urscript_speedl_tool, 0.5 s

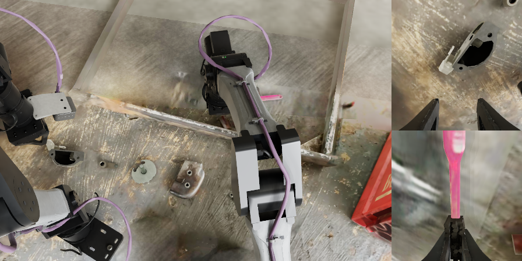R 56 777 442, -3 96 26, 9 26 -96, 9. L -337 668 300, 0 100 -2, 46 -2 -89, 32. Camera 796, 0 91 42, 100 0 0

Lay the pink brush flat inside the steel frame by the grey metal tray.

speedl(in_tool([0.000, 0.001, 0.000, 0.00, 0.00, 0.00]), a=5) # right
rq_move(255) # right
speedl(in_tool([0.000, 0.000, 0.000, 0.00, 0.00, 0.00]), a=5) # left
rq_move(163) # left
